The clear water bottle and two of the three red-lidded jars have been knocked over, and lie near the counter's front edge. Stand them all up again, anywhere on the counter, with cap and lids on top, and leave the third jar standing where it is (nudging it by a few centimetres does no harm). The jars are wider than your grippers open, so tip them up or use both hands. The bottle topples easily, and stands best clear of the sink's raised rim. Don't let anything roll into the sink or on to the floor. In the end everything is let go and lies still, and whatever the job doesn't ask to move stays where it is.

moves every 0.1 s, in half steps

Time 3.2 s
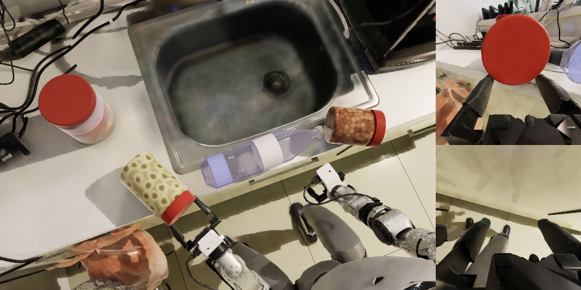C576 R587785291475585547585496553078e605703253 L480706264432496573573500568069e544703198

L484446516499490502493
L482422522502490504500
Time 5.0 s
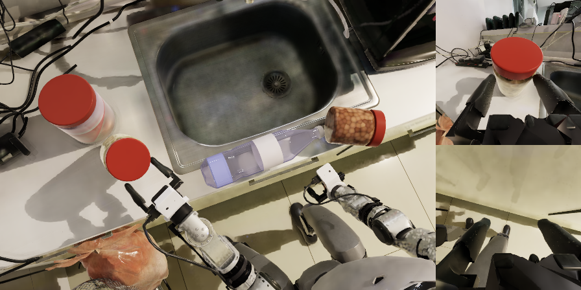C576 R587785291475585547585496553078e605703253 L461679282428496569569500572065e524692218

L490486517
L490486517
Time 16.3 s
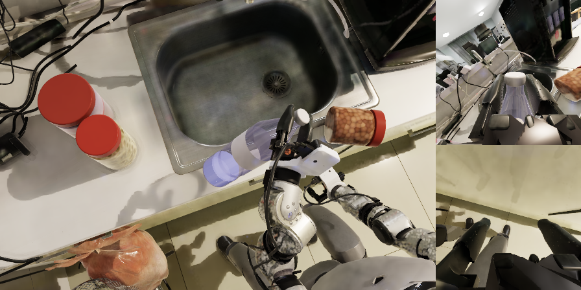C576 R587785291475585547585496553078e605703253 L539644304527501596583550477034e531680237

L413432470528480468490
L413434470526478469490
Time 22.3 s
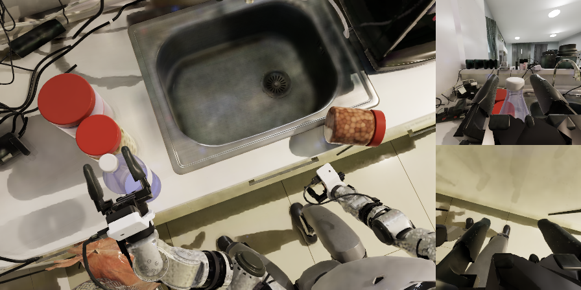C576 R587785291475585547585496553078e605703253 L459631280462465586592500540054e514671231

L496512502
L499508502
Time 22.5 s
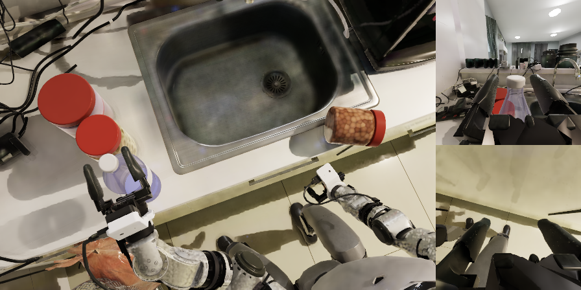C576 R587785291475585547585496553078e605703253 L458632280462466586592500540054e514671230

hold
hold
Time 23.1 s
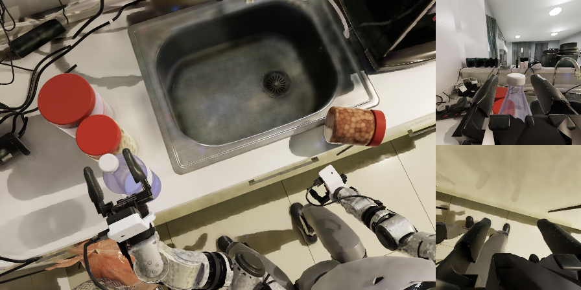C576 R590785288475585546585496553075e609705247 L459632278462466586591500541057e514672230

R516418512510490511488 L526500453500502500507
R508406521512488514491 L531500456500502500506
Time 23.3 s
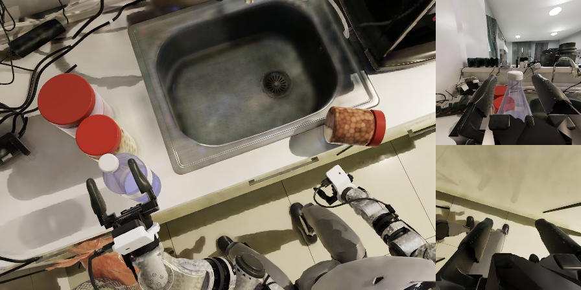C576 R592778289471583547583497556067e616706238 L461633274462467586591500541062e514674229

R518410508511488513495 L533502459498504499500
R520414502509488512490 L546512478494510499494
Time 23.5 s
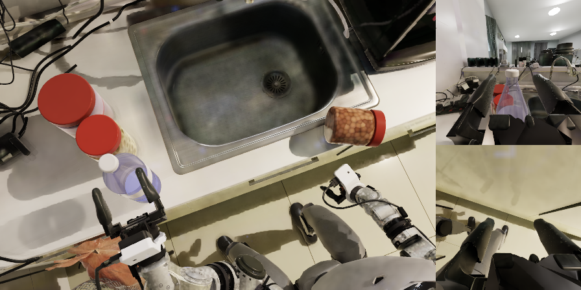C576 R595771289467581548581498559062e622705234 L464633270463467587592500539062e515676228

R521414503509490512491 L556526496491516499493
R526414504508490514495 L564532510487518502500
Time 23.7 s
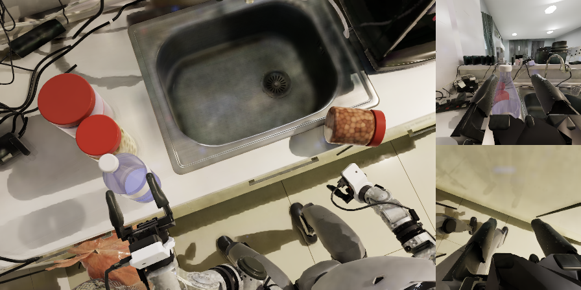C576 R597764289462579548578500562056e626703231 L469636270467470589594501535058e516679227

R519442504506496510500 L543520509492514502500
R519442507508496510490 L543520514490514501491
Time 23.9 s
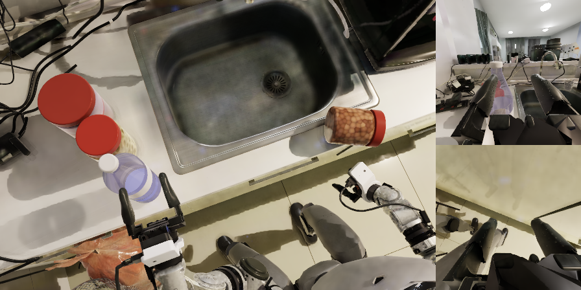C576 R598760289459577549577500564055e629702230 L472637271470471591595503532057e517680227

R526434504508494510491 L550530518488516500491
R535420504510492511495 L561538522486518501495
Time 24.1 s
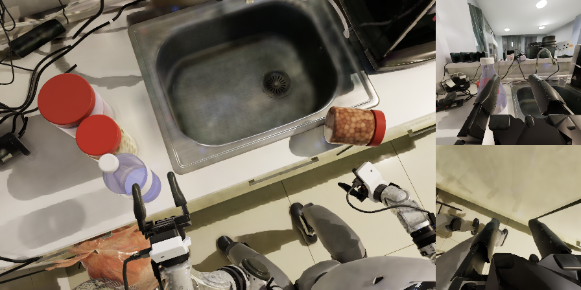C576 R601754289456575549575501566046e633700228 L477640273476475594596504526050e518682226

R532414512509490512490 L563536523486520501491
R533414515509490512490 L562534525486520501491
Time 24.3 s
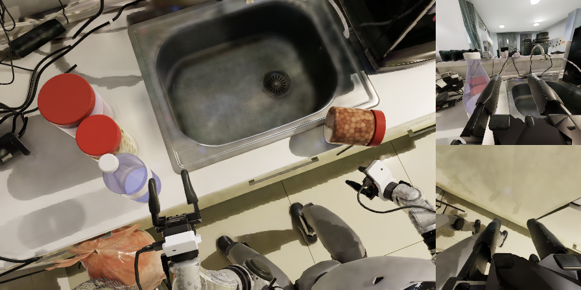C576 R603747289451572549573502569039e637697227 L483643275482479596598505520044e519684226

R535414516509490512495 L560534524487518499495
R523442512508496510500 L539524516491512499500
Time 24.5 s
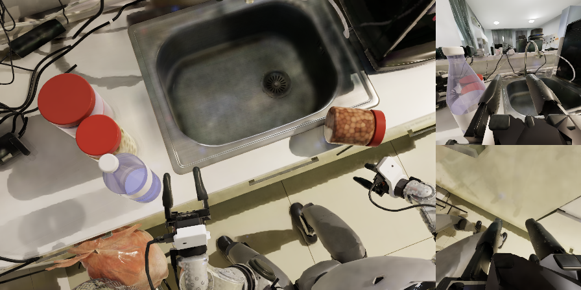C576 R606740290447569549570504571037e640695227 L488645277487482598599506515041e521685225

R524440514508496510491 L537524515491512499491
R529432515508494510491 L544528519488514500491
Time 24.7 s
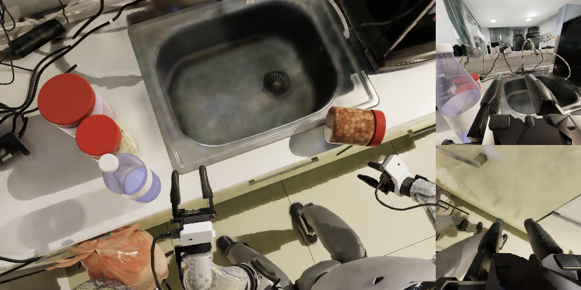C576 R607736291444567549569505573031e641694227 L491647278490485598599507511036e522686225

R535416519510490511495 L555534525487516499495
R534414520512490512489 L555536525487516499491
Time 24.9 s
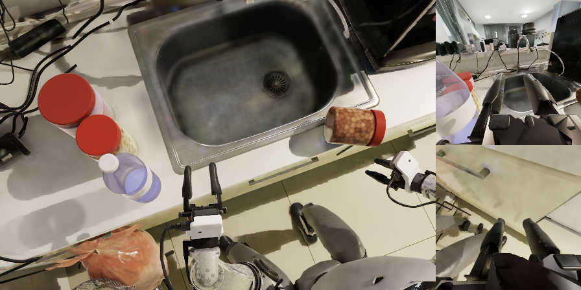C576 R609729293440564548566505575026e644691228 L496650280495488599600507506032e523687225

R536412521512490512490 L555536525487516499491
R536410521512492512495 L555536525486518501495
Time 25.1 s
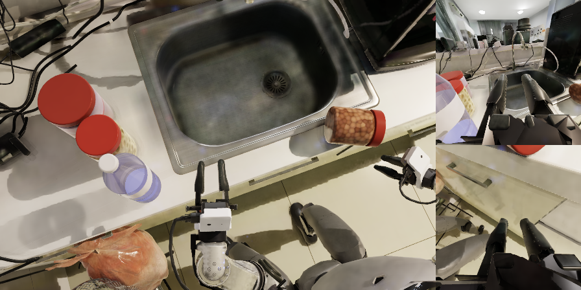C576 R611722294435560547562505578019e646689229 L501653283500492600600507500026e524688225

R529438515509496508500 L535524516491512499500
R529440515509496508491 L535526516489510498491
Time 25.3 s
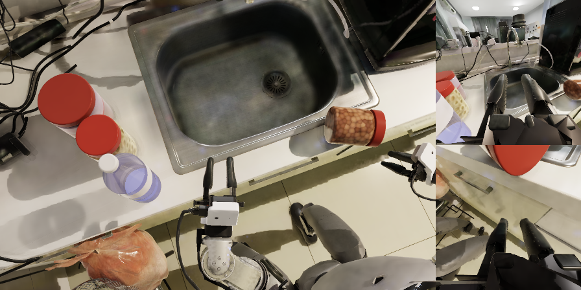C576 R613717295433557547560506580016e647687230 L505654284505495600600508496023e525689225

R532430517509494508491 L543530518489512498491
R539416521511492509495 L551536523487516499495
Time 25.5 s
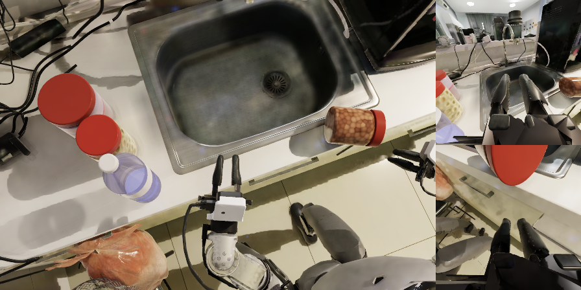C576 R615712297430554546557505582009e649686232 L509657286509498600599507491017e526689225

R533412527513490513500 L555536525487516499492
R526416531514488515500 L553536524487516499492
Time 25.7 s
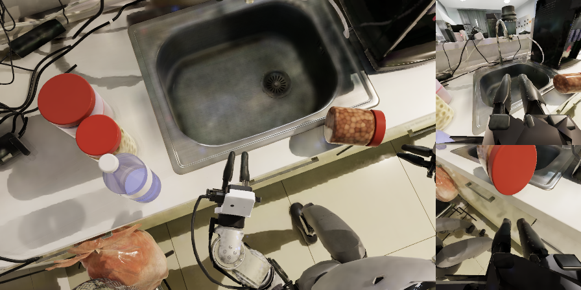C576 R617705298426550544554505584008e650684234 L515659288515501599599508485012e528690226

R520426533514490515500 L547536523485514498500
R516446524510494511500 L530528516489508498500
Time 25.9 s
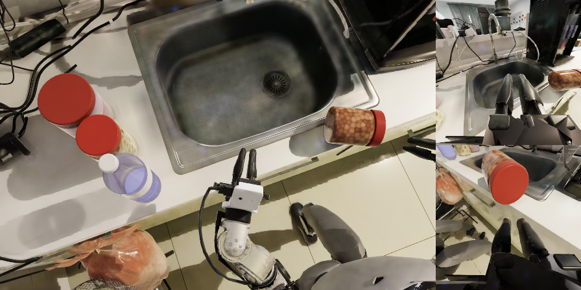C576 R618700301422546543550505586008e651682237 L519662290519505598598507480009e529690226

R506464525508494510492 L526524515489508498492
R495474527509494508492 L522522513492506498492e501502498
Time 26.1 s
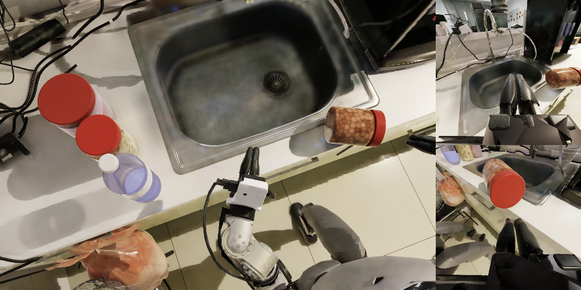C576 R618698303420543542548505588000e650682240 L521663291521507597597507478001e529691226

R490482529509494508500 L521522512492506498500
R494488522508494507500 L522516511495506497500
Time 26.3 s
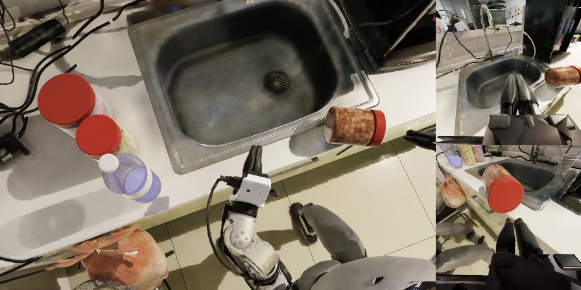C576 R616697305418540541546504588000e650682242 L523665292523509597597507477000e529691226

R496488519507496504500 L515514509495506497500
R500488516505496503500 L512514507495504497500
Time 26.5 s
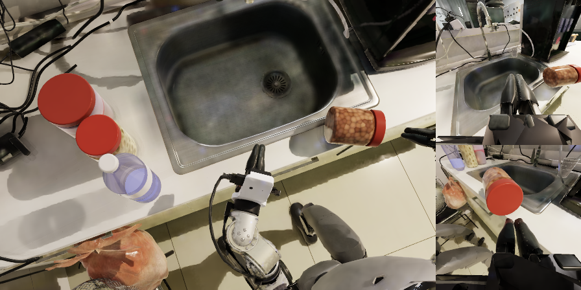C576 R615697307416537539544504590000e649683244 L525666293525511596597506475000e530691226

R500488516505498503500 L510512506495504497500
R500488516505498503500 L510510506
